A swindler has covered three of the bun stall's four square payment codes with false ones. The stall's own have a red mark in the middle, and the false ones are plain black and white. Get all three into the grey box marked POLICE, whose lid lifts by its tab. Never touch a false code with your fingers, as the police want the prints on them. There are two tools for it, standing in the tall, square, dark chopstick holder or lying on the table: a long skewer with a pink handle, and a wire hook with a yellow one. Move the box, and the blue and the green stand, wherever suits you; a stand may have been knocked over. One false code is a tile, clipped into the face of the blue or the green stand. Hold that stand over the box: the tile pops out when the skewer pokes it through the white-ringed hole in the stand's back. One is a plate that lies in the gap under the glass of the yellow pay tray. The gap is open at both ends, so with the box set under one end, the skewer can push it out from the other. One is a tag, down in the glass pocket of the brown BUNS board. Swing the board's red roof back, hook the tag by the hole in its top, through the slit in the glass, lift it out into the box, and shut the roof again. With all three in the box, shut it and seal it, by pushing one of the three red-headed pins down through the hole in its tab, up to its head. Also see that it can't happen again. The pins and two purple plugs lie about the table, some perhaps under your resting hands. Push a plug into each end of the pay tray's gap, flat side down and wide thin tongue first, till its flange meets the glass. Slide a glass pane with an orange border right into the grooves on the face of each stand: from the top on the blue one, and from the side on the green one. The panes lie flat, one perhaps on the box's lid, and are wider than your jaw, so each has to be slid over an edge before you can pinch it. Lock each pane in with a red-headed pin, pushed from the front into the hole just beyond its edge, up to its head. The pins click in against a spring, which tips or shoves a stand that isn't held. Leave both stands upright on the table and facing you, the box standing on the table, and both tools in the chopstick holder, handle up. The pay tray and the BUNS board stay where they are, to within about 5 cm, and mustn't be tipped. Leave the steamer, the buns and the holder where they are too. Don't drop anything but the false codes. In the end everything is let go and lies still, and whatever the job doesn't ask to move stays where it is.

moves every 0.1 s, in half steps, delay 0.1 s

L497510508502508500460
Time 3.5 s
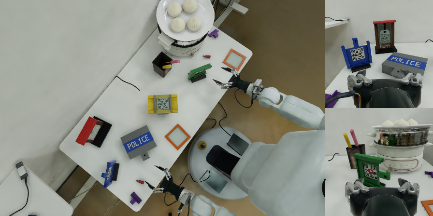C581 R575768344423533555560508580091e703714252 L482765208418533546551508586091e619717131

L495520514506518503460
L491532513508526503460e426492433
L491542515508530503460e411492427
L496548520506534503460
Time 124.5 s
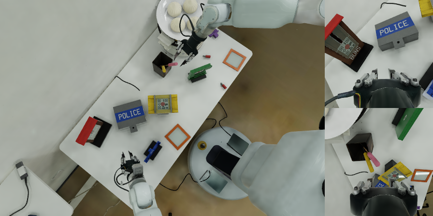C581 R517727341458585467568505427042e627627339 L451764232462575554592536514029e508659122

R510504501463508509500 L524498434518470500500
R508504499463508509500 L528502436518470500500
R508504499463508511500 L532506435518470498500
R512506499463508509500 L539512433516468498500
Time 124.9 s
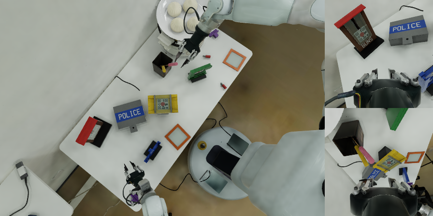C581 R518726339450569448565490425042e629637342 L454763218449567554585533540029e517658112

R514506499463508509500 L536514435516468500500
R516506500463510507500 L544524442518470498500
R522508500463514505500 L542530440518470498500
R524506502465514507500 L543538446516470498500
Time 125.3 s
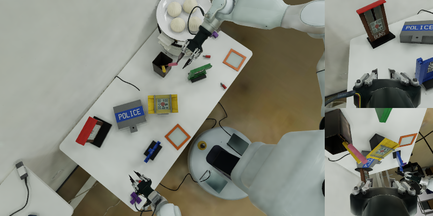C581 R520726337443550434562473426042e631647343 L460765206436559549573526564029e521657108

R526504502465514507500 L545544448516468498500
R527506507463514505500 L548550458518470498500
R529506511463514505500 L550554461516470498500e484550523
R529508515464516503500e532556497 L546558460516468498500e485562527
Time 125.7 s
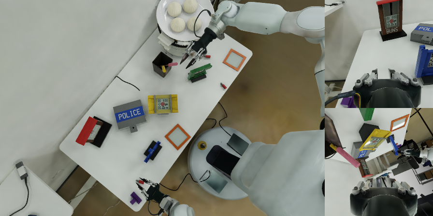C581 R525724337435528429557458430042e635656344 L468772196425553541555516582029e518661111

R527508513466516503500e534552497 L543558466518470498500
R519506510480510502500 L528538481508484499500
R517508510482508500500 L522532480506486499500
R513498511480510504500 L518530478510480501500
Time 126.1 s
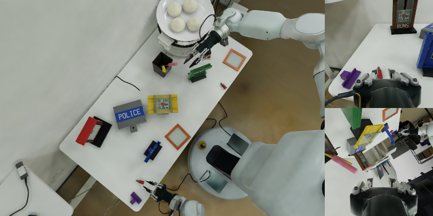C581 R528725338429513431553445435042e640664343 L475781191419550532540506591029e516672116

R519508510480510500500 L524534482508482499500e513550507
R517506508486508499500 L517526488506488499500e527540489
R517502510482510502500 L507512489504494500500
R519500512476512502500e529532493 L501504494
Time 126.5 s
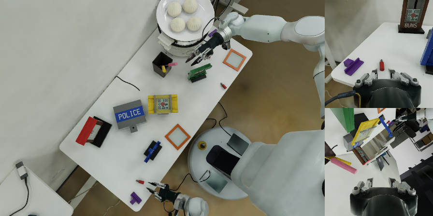C581 R531724340424503435550438439042e642668343 L479786188416548526531501595029e518679116

R521508508478510500500e531532493 L496500498
R513504507488506501500 L496500498
R512502505488506501500 Le517508488
R513498509484508500500 Le520508484
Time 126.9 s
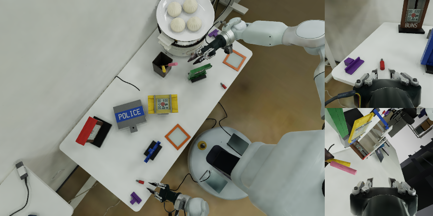C581 R533725341420494440547431445042e646672342 L479786188416548527531501595029e519680116

R519504508482508500500 L499502494
R517504510482508500500
R512504503490504499500
R508502501e515512495
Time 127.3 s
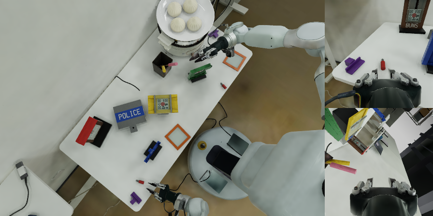C581 R536725343417487445544425451042e649674341 L478786187416548526530501595029e520680114

R504500502e512510497
R504500504
R504502502
R504502502
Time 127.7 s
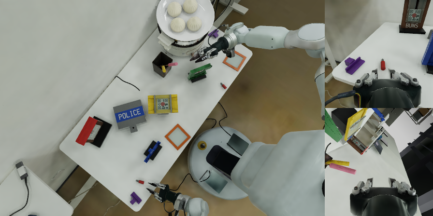C581 R536724343417486445545425451042e650675341 L478786187416548526530501595029e521680114

hold
hold
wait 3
L489504505
L479510508
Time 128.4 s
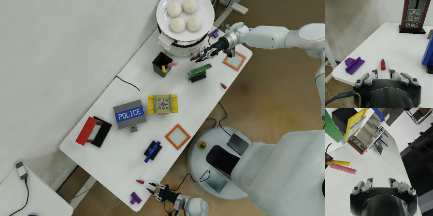C581 R536725343417487446544425451042e651675341 L478787187416548526530501595029e521681114

L471512511
L473512511
L477510510e515520495
L485506507e519516490
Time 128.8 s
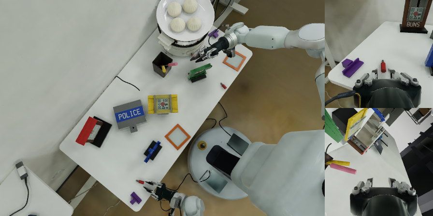C581 R536725343417487446544425451042e651675341 L473789189416548526531501595029e521682115

L490506501
L491508505
L489506507
L487506507
